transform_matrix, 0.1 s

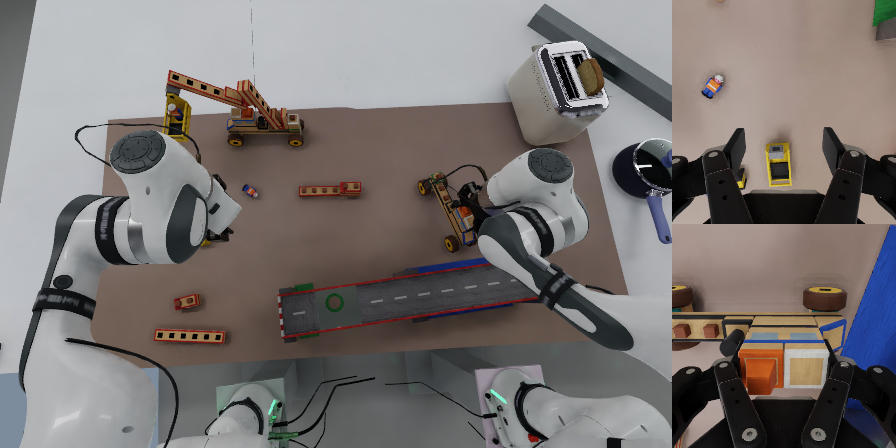R 513 -229 123, 0 -1 -100, -96 -30 1, 64. L 517 379 226, 0 0 -100, -100 -7 0, 68. Camera 324 140 934, 23 -2 -97, -5 -100 1
right matrix: 0.296 -0.955 -0.003 0.513 -0.955 -0.296 -0.009 -0.229 0.008 0.006 -1.000 0.123; gripper: 0.064
left matrix: 0.068 -0.998 -0.001 0.517 -0.998 -0.068 -0.002 0.379 0.002 0.001 -1.000 0.226; gripper: 0.068

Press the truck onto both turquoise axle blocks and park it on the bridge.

right matrix: 0.297 -0.955 0.002 0.511 -0.955 -0.297 -0.007 -0.229 0.007 0.001 -1.000 0.124; gripper: 0.024
left matrix: 0.069 -0.998 -0.001 0.517 -0.998 -0.069 -0.003 0.379 0.003 0.001 -1.000 0.226
